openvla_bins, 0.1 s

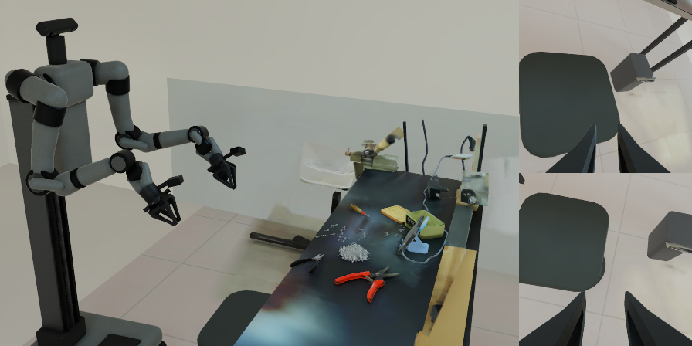R -259 145 1786, 66 75 7, -19 25 -95, 31. L -97 45 2071, 47 75 -47, -52 -19 -83, 17. Base. Camera 816, 0 -94 -34

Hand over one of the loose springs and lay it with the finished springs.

125 126 129 128 129 130 87 127 127 122 121 130 132 51 128 128 128
